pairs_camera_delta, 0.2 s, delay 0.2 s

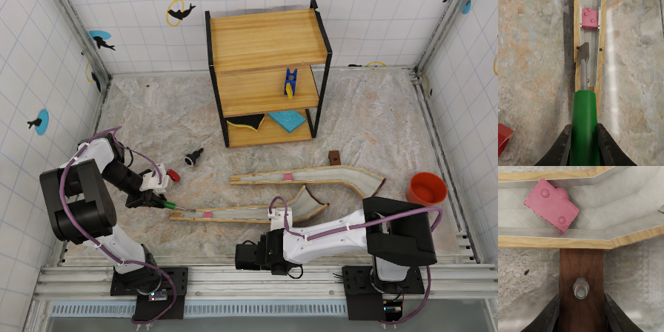R 89 198 937, 12 -5 99, 99 -3 -12, 30. L -245 103 966, 57 54 62, -2 77 -64, 18. Camera 951, -4 -49 -87

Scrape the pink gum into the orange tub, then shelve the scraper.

R: position x=-4 y=-1 z=+1 rotation rx=-0.2 ry=-1.1 rz=-0.3 grip=-14 | L: position x=+10 y=+9 z=+3 rotation rx=+2.9 ry=+1.7 rz=+0.9 grip=-14
